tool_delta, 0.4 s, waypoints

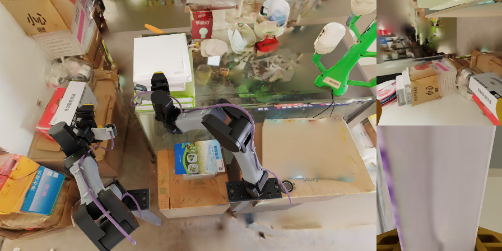R -132 684 591, -13 -1 99, -1 -100 -2, 35. L -372 723 427, 6 36 93, -1 93 -36, 93. Camera 896, -2 88 47, 100 2 0

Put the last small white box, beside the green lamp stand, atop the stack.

R500494502500495500465 L500500500500500500501
